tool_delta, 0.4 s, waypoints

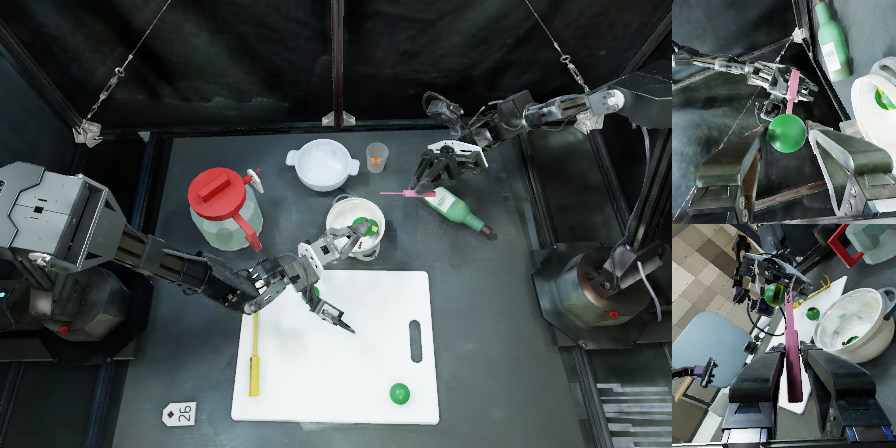R 142 674 401, -79 2 -61, -41 72 55, 13. L 36 658 314, 86 3 52, -20 95 26, 35. Camera 811, -1 90 44, 100 1 0

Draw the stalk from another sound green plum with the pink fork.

R500500500500500500487 L473499515505478523496
